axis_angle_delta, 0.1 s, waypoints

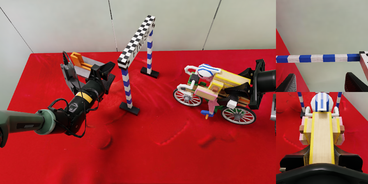R 330 -269 196, 31 68 -66, 91 -42 0, 31. L 411 104 183, 85 -51 -13, 7 -13 99, 51. Camera 13 -3 693, 52 3 -85, -1 -100 -4

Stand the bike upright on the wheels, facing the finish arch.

right position: 0.0 -0.2 -0.4; rotation: -0.82 0.28 -0.49 0.9; gripper: 0.0
left position: 0.0 0.0 0.0; rotation: 0.10 -0.26 -0.96 0.4; gripper: 5.2
